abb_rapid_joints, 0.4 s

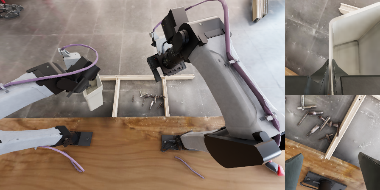R joints 22 91 98 -76 -3 -7, 293 -190 230, 33 18 -93, 48 -88 0, 87. L joints -38 82 68 -62 -51 -50, 276 238 177, 61 52 -60, 43 -85 -30, 4. Camera 30 -103 618, 38 3 -92, 4 -100 -2
T_ROB_R: MoveAbsJ [21.6,90.6,98.2,-75.6,-2.8,-7.1], vmax, fine, tool0;
T_ROB_R: g_MoveTo 87.0;
T_ROB_L: MoveAbsJ [-38.3,81.5,68.2,-62.4,-51.4,-50.0], vmax, fine, tool0;
T_ROB_L: g_MoveTo 3.6;

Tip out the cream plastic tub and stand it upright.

T_ROB_R: MoveAbsJ [29.0,96.8,97.3,-70.8,-2.3,-6.2], vmax, fine, tool0;
T_ROB_L: MoveAbsJ [-36.9,80.7,66.9,-66.8,-56.7,-66.1], vmax, fine, tool0;
T_ROB_L: g_MoveTo 0.0;
